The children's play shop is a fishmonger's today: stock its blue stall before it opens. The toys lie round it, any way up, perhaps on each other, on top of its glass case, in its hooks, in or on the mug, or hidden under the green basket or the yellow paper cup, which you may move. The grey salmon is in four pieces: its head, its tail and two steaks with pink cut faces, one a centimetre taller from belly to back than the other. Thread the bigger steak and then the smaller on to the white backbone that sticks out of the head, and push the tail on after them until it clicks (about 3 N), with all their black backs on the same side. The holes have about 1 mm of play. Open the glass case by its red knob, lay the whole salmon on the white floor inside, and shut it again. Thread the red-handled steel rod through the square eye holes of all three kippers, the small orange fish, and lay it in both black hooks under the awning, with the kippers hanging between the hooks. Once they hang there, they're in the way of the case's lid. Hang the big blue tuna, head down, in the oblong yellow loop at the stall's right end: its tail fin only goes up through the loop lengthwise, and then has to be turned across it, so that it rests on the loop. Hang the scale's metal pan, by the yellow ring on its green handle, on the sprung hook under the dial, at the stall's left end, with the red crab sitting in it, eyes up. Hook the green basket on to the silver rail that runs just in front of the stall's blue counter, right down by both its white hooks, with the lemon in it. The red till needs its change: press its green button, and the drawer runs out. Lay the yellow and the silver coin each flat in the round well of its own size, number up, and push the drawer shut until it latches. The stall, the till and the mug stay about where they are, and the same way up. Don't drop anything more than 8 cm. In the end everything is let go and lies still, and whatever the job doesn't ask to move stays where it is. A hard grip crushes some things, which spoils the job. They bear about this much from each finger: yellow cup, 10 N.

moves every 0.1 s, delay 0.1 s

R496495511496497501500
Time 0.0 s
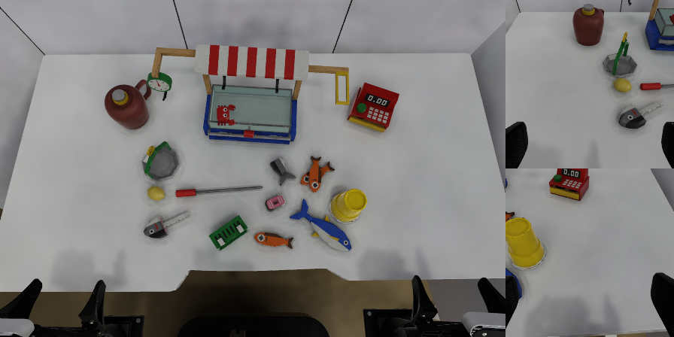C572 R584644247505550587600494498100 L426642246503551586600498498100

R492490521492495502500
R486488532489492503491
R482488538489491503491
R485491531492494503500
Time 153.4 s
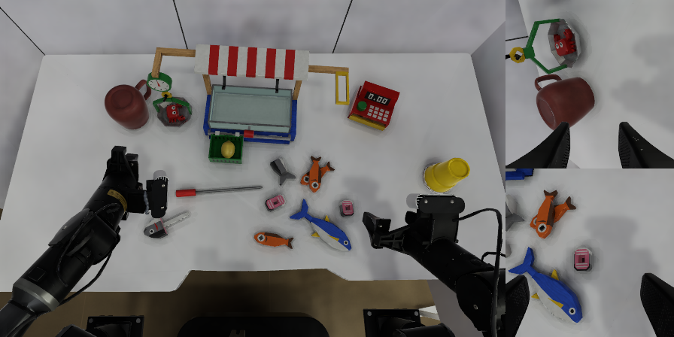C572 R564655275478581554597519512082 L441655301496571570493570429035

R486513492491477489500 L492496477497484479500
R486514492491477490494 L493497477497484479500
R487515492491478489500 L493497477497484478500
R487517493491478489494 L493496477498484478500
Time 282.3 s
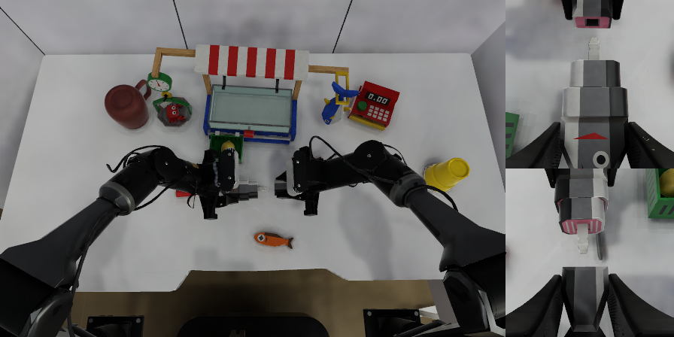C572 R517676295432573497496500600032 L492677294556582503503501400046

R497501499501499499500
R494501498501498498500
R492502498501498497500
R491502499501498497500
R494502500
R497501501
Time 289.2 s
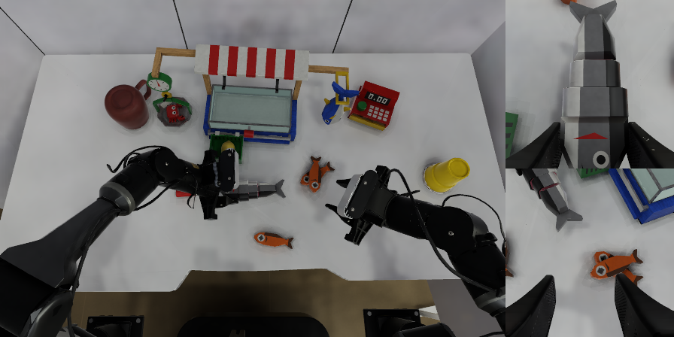C572 R545654285450575543550484585043 L492677294556583503503501400046

R543491493506526496500
R543491493506526496500
R544492493506525496500
R544493493507525496500
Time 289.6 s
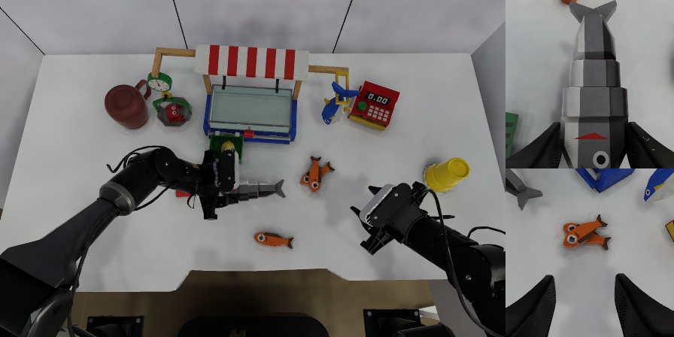C572 R558651282467574559570478567043 L492677294556583503503501400046

R545495492507525496500
R546496492507526496500
R520499503507515501500
R492502514507504506500
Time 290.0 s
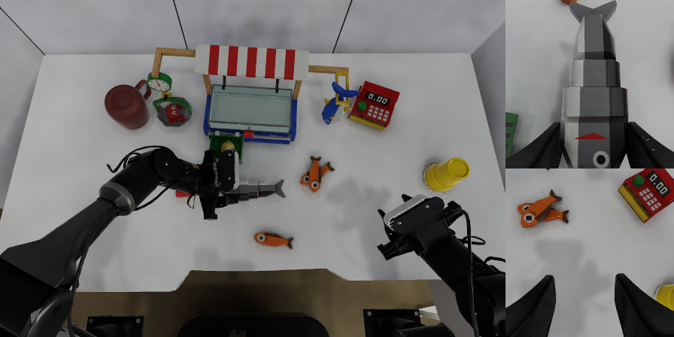C572 R569650280484572568584473548043 L492677294556583503503501400046

R471502521508496511500
R462503523507494514500
R462504522506495514500
R462504521506496514500 L492493504500498500490
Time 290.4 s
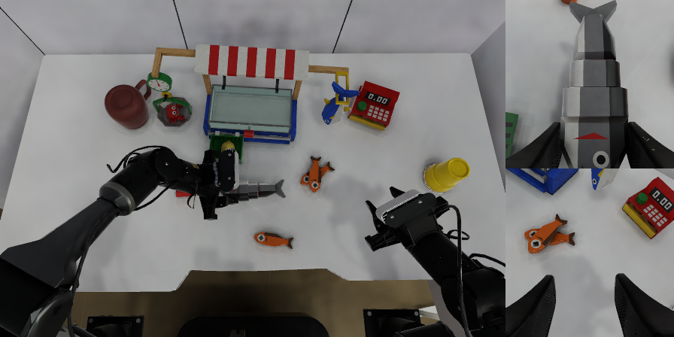C572 R559651286473564572586482548043 L492677294556583503503501400046

R461504520505498515500 L485486507501496499490
R462503519505499515500 L481481509501494499490
R463504519504502516500 L475476510501492499490
R463505519503503515500 L470475511500491500490
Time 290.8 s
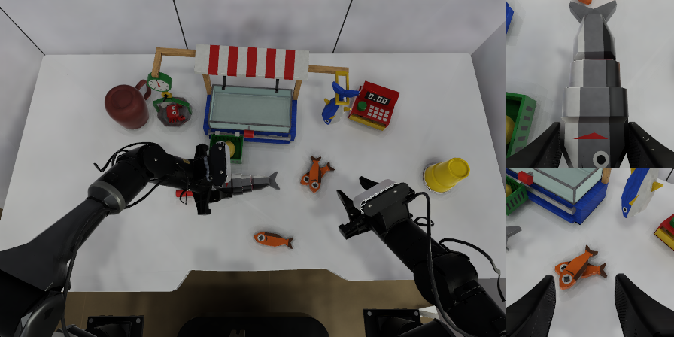C572 R546654291462557573586494550043 L487673297557582508510503400046

R463505518503504516500 L466473512500491500490
R474502513502504511500 L475481507500494500490
R475503513502506510500 L473485508500493501490
R471506514502508509500 L470487510500491501490
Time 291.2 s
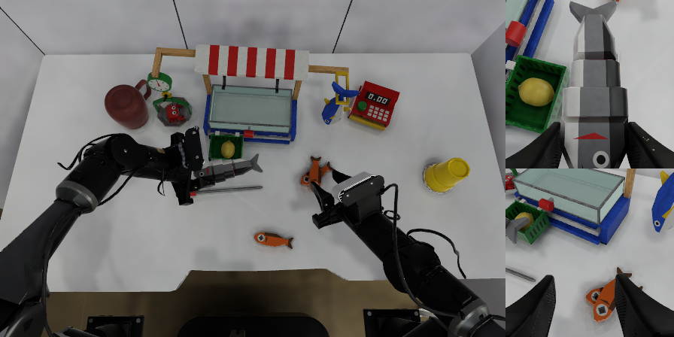C572 R536656295457551574588508546043 L478666301557581514519503402046

R465507517502509509500 L463486514500489501490
R476502516503508507500 L471488511500492501490
R475501516504509505500 L471494512500492501490
R471504516505511504500 L469499514499491502490
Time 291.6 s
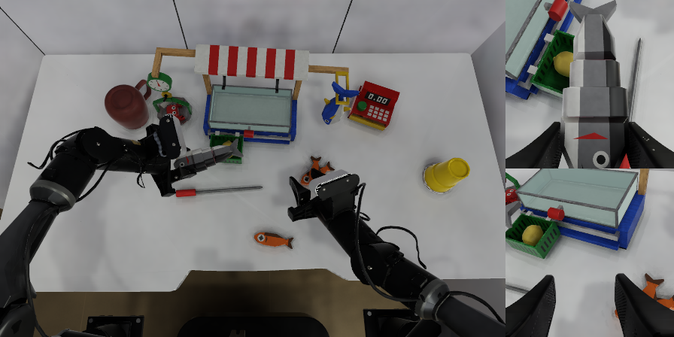C572 R525660298459548577591515539043 L467663306554581520530504405046

R466506518504513505500 L463502517499489502490
R477503514504511503500 L472502513499491502490
R478503514505511501500 L473510512498491502490
R476504514506512498500 L472516514497491502490
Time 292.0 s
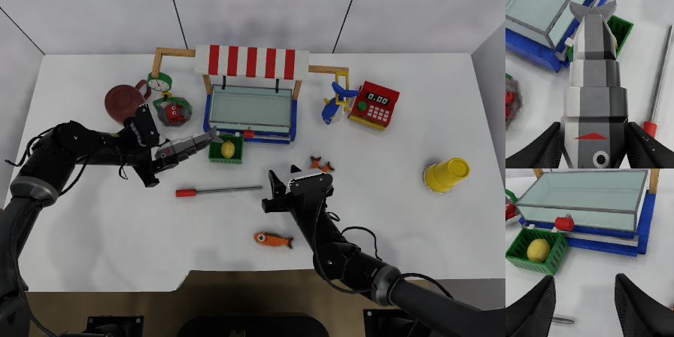C572 R516664302467545583594519527043 L457664311551582526540504408046

R471506516507514497500 L466520517496490502490
R480503512506510497500 L473516514498492502490
R482502515506512495500 L485509508499495502490
R482502517506512494500 L494503503
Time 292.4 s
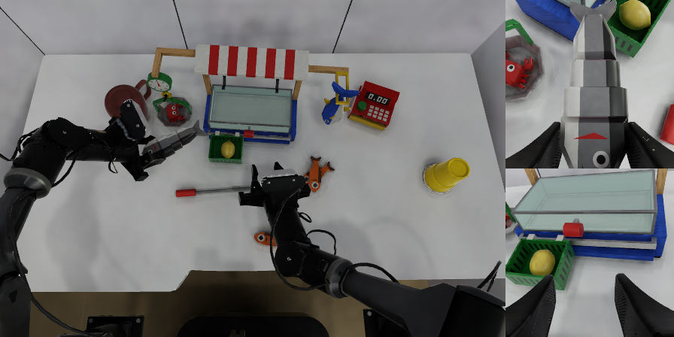C572 R507667306479542588597516516043 L449669315548584527548501413046

R482502519506513493500
R488500512504509494500
R493498512504507494500
R496497513503507494500
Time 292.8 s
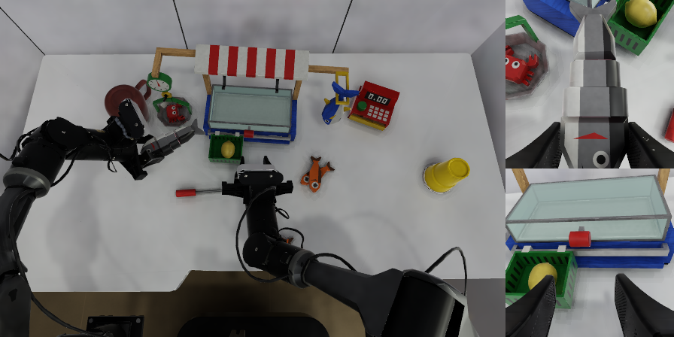C572 R502669310491540591599510505043 L448669315547584528549501413046

R496497514503506495500
R497497512503506495500
R498497511503505495500
R499497511502505495500
